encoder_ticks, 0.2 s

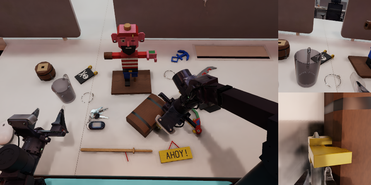R joints 25 97 64 -46 -18 -114, 280 -115 40, -2 36 -93, 64 72 27, 18. L joints 4 2 0 2 8 -8, 247 295 147, 100 -7 -6, -6 -99 16, 88. Camera -21 -14 690, 54 2 -84, 2 -100 -1
2329,3152,2779,1520,1839,749,18,2090,2076,2048,2071,2134,1960,88

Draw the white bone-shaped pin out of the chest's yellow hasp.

2334,3165,2770,1541,1838,761,13,2090,2076,2048,2071,2134,1960,88
